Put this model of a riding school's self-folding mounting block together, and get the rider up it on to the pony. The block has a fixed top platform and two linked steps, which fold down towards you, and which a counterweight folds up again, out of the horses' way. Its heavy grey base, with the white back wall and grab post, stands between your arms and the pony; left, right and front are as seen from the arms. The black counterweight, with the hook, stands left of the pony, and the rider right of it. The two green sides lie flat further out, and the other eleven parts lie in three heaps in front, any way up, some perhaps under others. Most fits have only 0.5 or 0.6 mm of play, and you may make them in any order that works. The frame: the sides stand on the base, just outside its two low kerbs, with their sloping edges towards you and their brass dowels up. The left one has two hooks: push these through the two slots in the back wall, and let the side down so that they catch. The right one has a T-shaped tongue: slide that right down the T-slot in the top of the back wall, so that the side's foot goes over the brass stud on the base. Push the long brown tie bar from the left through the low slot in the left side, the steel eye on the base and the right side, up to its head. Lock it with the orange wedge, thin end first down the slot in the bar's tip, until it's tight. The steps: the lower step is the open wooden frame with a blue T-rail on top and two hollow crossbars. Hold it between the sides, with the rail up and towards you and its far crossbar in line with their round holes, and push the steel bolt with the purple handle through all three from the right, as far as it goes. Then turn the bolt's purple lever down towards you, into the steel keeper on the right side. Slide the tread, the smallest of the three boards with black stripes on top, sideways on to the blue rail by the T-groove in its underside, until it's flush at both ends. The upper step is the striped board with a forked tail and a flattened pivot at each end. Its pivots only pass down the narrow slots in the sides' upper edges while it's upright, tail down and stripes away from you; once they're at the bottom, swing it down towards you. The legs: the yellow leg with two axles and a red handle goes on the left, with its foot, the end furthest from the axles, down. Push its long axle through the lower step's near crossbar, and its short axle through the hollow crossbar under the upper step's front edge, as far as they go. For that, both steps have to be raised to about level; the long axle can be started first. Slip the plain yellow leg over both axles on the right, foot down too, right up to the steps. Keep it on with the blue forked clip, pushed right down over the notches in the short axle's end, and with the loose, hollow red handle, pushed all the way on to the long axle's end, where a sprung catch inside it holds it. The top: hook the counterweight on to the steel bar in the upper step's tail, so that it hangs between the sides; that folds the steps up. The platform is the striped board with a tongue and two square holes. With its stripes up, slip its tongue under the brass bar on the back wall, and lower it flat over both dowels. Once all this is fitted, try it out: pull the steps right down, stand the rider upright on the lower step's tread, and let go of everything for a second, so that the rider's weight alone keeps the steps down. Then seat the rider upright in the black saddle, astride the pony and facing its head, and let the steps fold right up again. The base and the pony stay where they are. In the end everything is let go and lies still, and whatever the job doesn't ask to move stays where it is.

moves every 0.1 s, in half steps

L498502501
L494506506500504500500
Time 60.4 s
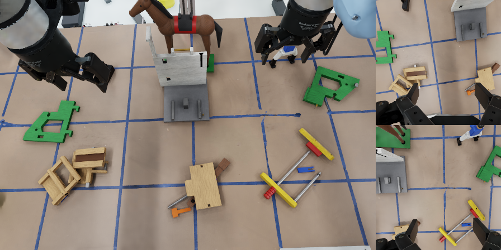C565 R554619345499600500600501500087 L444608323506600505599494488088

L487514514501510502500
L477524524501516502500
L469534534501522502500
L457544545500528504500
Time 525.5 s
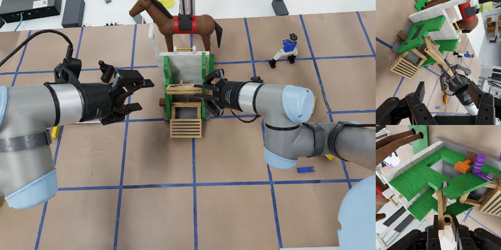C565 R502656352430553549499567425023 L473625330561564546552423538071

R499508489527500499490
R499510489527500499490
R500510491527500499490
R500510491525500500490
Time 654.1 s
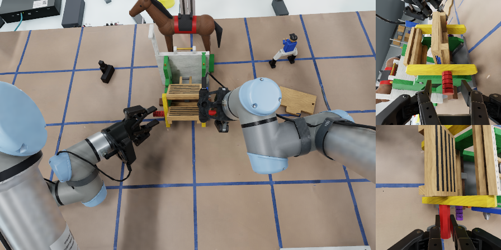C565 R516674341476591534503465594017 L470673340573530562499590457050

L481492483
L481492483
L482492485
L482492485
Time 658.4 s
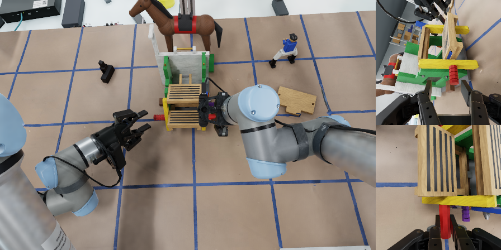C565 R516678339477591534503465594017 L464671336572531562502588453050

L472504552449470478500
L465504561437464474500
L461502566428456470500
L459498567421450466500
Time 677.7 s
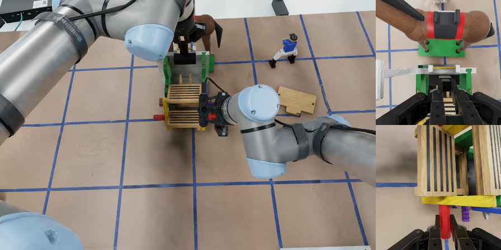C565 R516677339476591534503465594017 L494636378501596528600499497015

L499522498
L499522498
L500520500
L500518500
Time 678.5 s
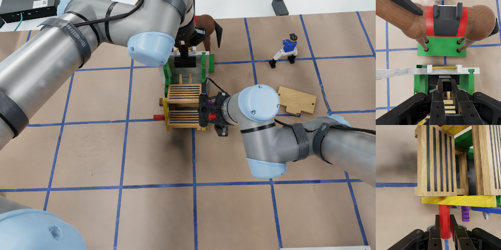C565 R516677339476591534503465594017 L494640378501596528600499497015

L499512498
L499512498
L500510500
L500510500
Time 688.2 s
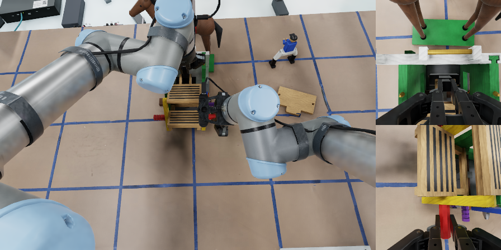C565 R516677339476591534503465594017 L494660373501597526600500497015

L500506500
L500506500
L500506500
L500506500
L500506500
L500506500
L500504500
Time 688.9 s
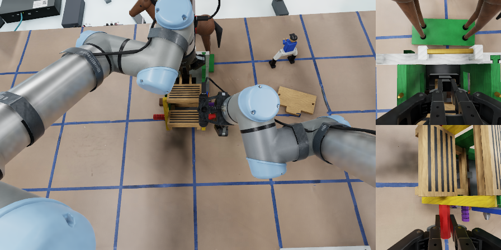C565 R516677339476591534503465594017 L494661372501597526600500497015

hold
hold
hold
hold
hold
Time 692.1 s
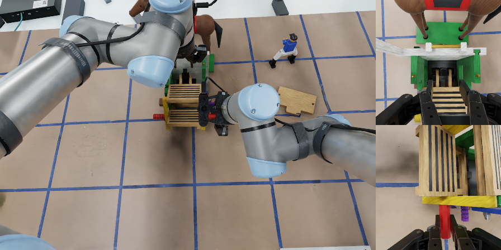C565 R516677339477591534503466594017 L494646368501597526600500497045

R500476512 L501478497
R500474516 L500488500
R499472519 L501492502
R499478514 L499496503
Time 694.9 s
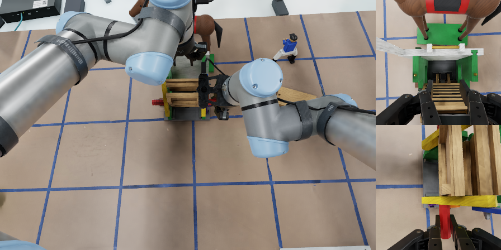C565 R516668348477591534503465594017 L494644368501596526600500497045

R500500504
hold
hold
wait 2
R498500501500500500530
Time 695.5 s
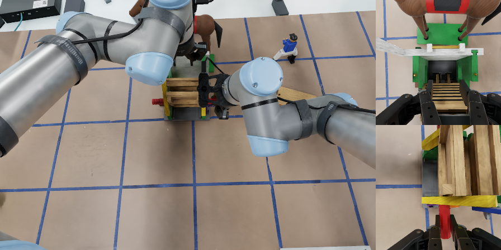C565 R516668348477591534503465594017 L494644368501597526600500497045

R500500500500500500530
R500500500500500500530
R499500498500500500530
R499500498500500500520
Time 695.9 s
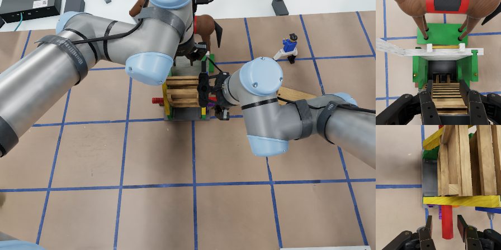C565 R516668348476591534503465594045 L494644368501597526600500497045

hold
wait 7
R503488498
R506476494
R507472492
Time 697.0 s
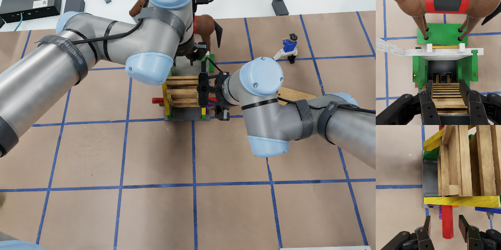C565 R516667348476591534503465594047 L494644368501596526600500497045

R509466488
R511464487
R513460486
R511462487
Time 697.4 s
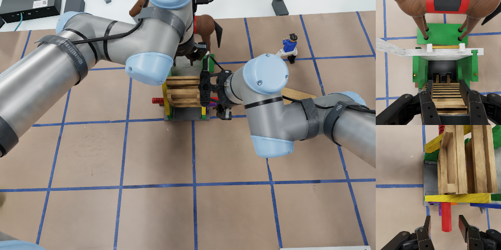C565 R517663346477591534503465594047 L494644368501596526600500497045

R511464487
R511464487
R508474491
R506482494
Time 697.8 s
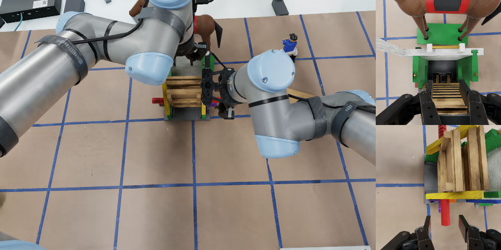C565 R518659345477591534503465594047 L494644368501596526600500497045

R505490497
R503494498
hold
hold
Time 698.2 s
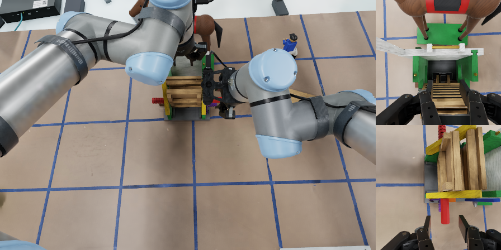C565 R518658344477591534503465594047 L494644368501596526600500497045

hold
R535512517495506496500
R625544558484518488500
R749586596468536479500
R735580590470534480500
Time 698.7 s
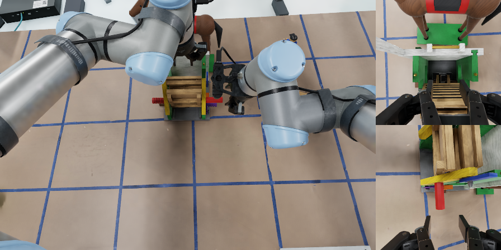C565 R531662350482594531508470595047 L494644368501596526600500497045

R690564567475526484500
R759582560465534483500
R704564541473526488500
R795588533460538486500
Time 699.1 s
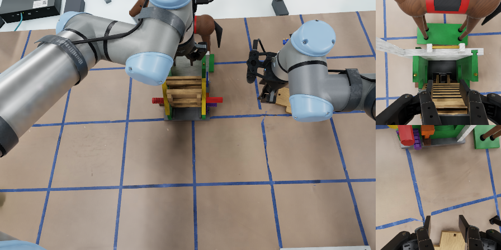C565 R558671358492598520518482597047 L494644368501596526600500497045

R734570519468530488500
R772578502462534489500
R702558496471526493500
R682550489474522494500
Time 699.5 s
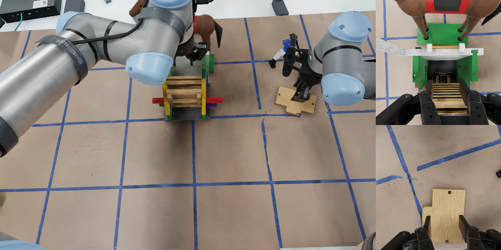C565 R588679359499600507531494595047 L494644368501596526600500497045

R623534490482516496500
R578522492487510498500
R544514496493506499500
R522508499
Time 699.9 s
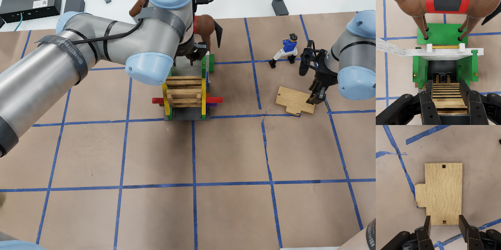C565 R600683358500600501535500593047 L494644368501596526600500497045

R512504500
R505502502
hold
hold
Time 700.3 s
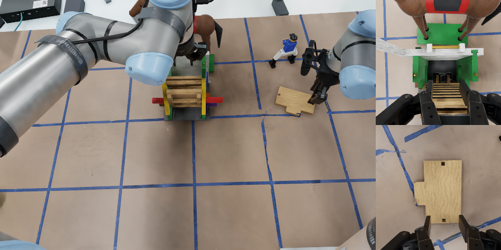C565 R601683358500600500536500593047 L494644368501596526600500497045

hold
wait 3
R499512498500500500539
R499522498500500500539
R499530498500500500539
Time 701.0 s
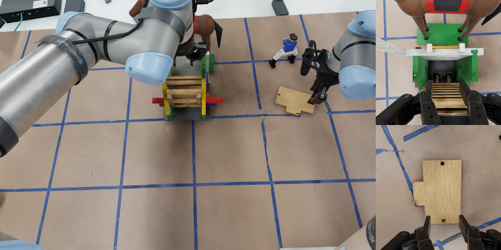C565 R601684358500600500536500593056 L494644368501596526600500497045

R499534498500500500539
R499530498499500498523
R499528498499500498508
R499528498
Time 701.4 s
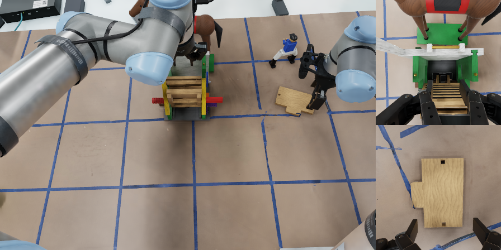C565 R601687358500600500536500593087 L494644368501596526600500497045

R499526498
R499526498
R499524498
R497522499
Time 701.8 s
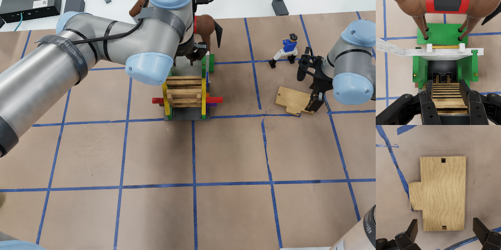C565 R601690358500600499536500593087 L494644368501596526600500497045

R497520499
R497518499
R497516499
R499514498
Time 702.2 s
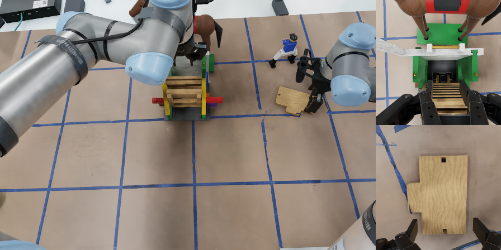C565 R601692358500600499536500593087 L494644368501596526600500497045

R499512498
R499512498
R499510498
R499510498
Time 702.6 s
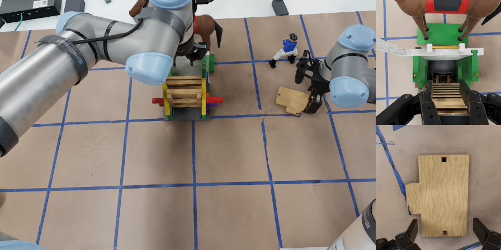C565 R601694358500600499536500593087 L494644368501596526600500497045

R499510498
R499510498
R499510498
R499510498
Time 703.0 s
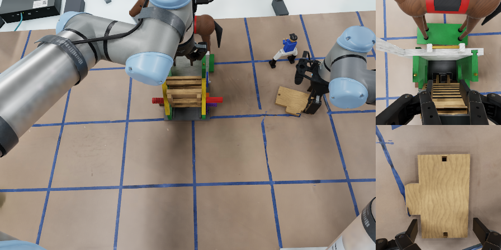C565 R601695358500600499536500593087 L494644368501596526600500497045

R499510498
R499510498
R499510498
R499508498
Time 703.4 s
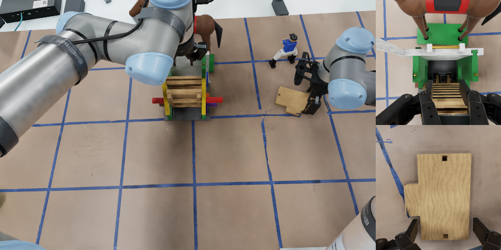C565 R601696358500600499536500593087 L494644368501596526600500497045

R499506498
R499504498
hold
hold
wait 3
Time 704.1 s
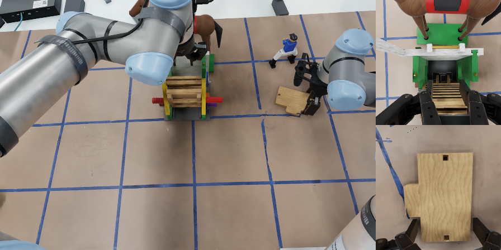C565 R601697358500600499536500593087 L494644368501596526600500497045

R498500501500500500460
R499500503500500500460
R499500503500500500460
hold
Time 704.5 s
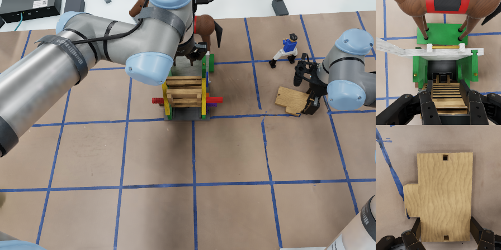C565 R601697358500600499536500593076 L494644368501596526600500497045

R501498502500500500460
R501498502500500500460
R500498500500500500460
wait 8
L506496490501504502500
L519486464501514506500
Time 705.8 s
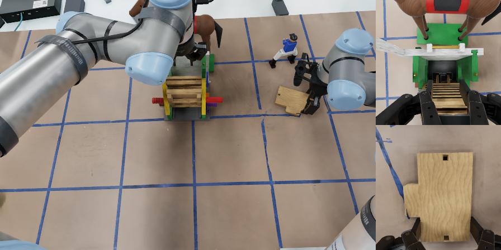C565 R601697358500600499536501593076 L494644368501597526600500497045

L536468425504530511500
L555448377509550520500
L567430326513572527500
L574418281517590534500
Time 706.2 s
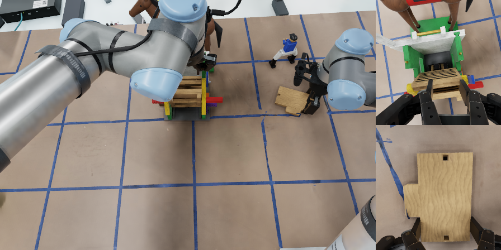C565 R601696358500600499536500593076 L500639355499596529597507479045

L559432320516574528500
L551430294518584531500
L541430272520592535500
L530430240524604542500
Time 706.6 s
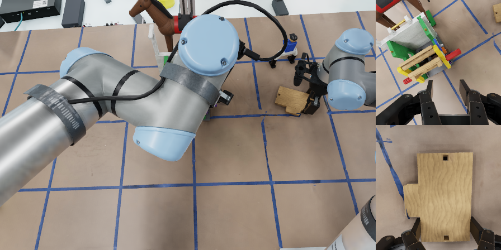C565 R601696358500600499536500593076 L507630330498593536582522447045

L518444288520584535500
L502450280522588538500
L486456280523590540500
L472462275524594542500
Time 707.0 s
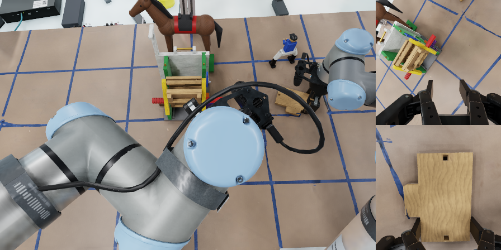C565 R601696358500600499536500593076 L508624302499589545552539424045

L461468281524594542500
L453476304524586539500
L454484338521572534500
L463490381516554525500
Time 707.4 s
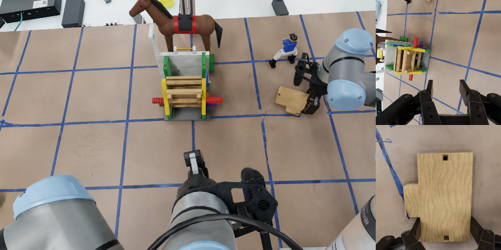C565 R601696358500600499536500593076 L504620278503585553515552416045

L474496425512534516500
L483498457508520509500
L490498478503510505500
L494500490
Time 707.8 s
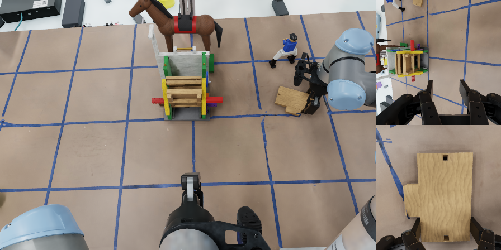C565 R601696358500600499536500593076 L501620271504583556503556417045

L497500495
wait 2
R500488500
R500476500
R500472500
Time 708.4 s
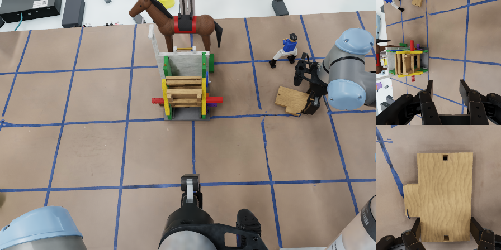C565 R601696358500600499536501593076 L501620271504583556502556417045

R501462502
R501456502
R501452502
R501454502
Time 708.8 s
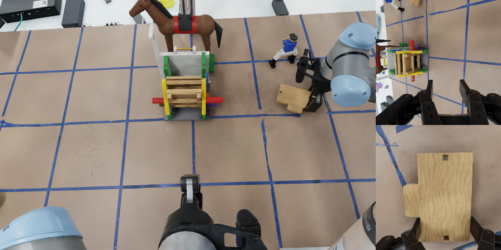C565 R601691358500600499536501593076 L501620271504583556502556417045

R501456502
R501458502
R501466502
R501476502
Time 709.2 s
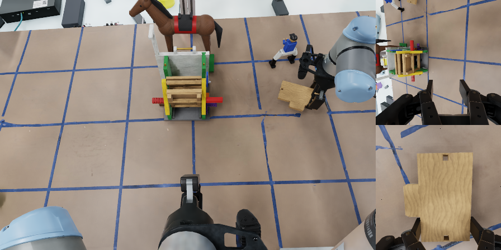C565 R601687358500600499536501593076 L501620271504583556502556417045

R501484502
R500490500
R500494500
R500494500
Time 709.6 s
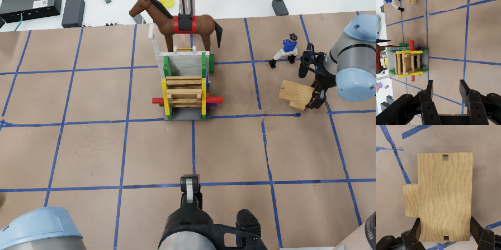C565 R601686358500600499536501593076 L501620271504583556502556417045

R500496500
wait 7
R495500498500496500490
R476500495498488504490
R452500488492476507490
R419500479485462511490
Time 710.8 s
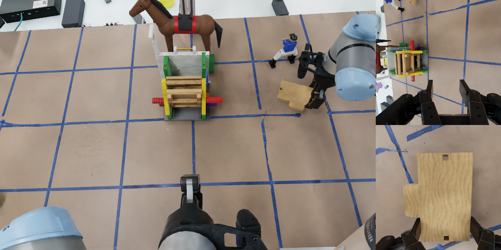C565 R598685357499600498532502595076 L501620271504583556502556417045

R386496468477446516490
R354492454472430520490
R328488436466416526490
R309482417461404533490
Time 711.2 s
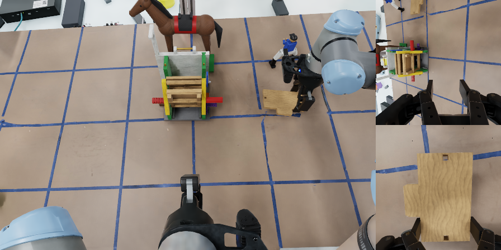C565 R582684352494599486505514599076 L501620271504583556502556417045

R293472399457396538490
R285460380455390542490
R282446362453386547490
R334456389463412537490
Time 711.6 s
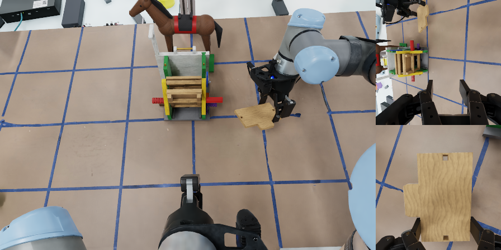C565 R557680339489593465459528587076 L501620271504583556502556417045

R337446378461414540490
R343436368460414543490
R337424351456410548490
R336412335452406553490
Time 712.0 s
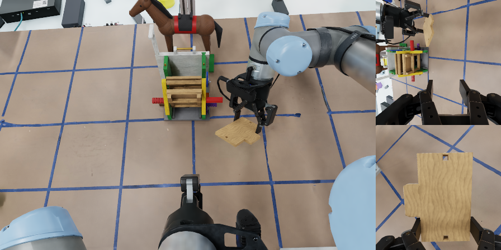C565 R538672323490583446426530560076 L501620271504583556502556417045

R345404331451410555490
R357400333453416554490
R376400342455426551490
R394406358458436547490
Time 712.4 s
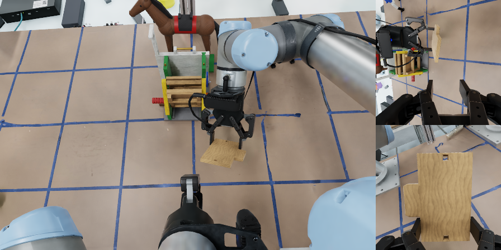C565 R520661303495569428405520525076 L501620271504583556502556417045

R414416376463446540490
R434430399469458531490
R451448426476470523490
R469468453486480515490
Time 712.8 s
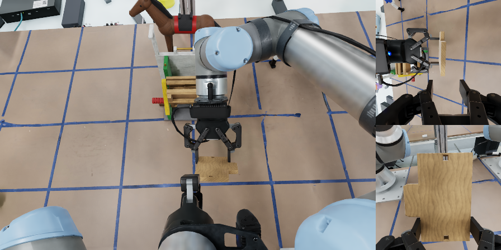C565 R511651290501559419400508504076 L501620271504583556502556417045

R483482473492490509490
R490492487496494505490
R495498496
hold
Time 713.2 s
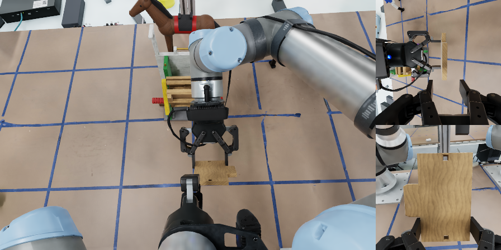C565 R510650288502556418400505500076 L501620271504583556502556417045

hold
hold
hold
L501506506500500500480
L501512511500500500480
